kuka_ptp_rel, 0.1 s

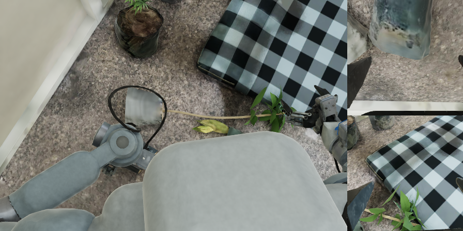R joints -122 50 42 115 34 -1 -7, 294 -323 228, 79 23 -57, 26 -97 -3, 101. L joints 55 -43 30 -121 68 30 87, 212 186 146, 9 14 -99, -83 56 1, 101. Camera 63 49 1371, 18 -3 -98, -14 -99 0

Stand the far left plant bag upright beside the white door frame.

L: PTP_REL {A1 -1.97, A2 -0.50, A3 3.19, A4 -0.26, A5 0.14, A6 -0.60, A7 0.04}
L: GRIP(101.4)
